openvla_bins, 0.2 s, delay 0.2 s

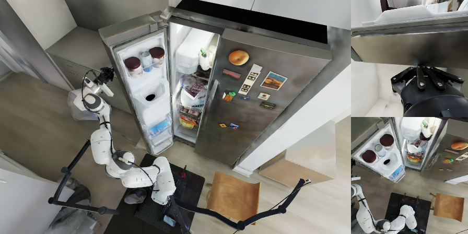R -412 -334 1130, 55 -79 25, 10 37 93, 1. Camera 2299, 0 -53 -85

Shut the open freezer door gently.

142 141 114 123 126 130 3
